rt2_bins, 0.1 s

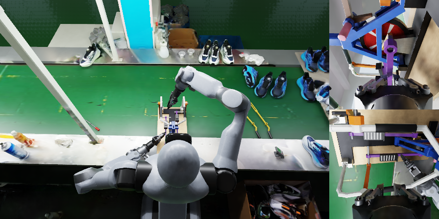R 518 40 259, -22 40 -89, -97 -7 21, 23. L 409 59 64, 68 -73 -2, -5 -2 -100, 12. Camera -192 33 1330, 54 2 -84, 3 -100 -1

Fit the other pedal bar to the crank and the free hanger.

0 128 128 128 128 128 128 188 128 127 128 128 128 129 255
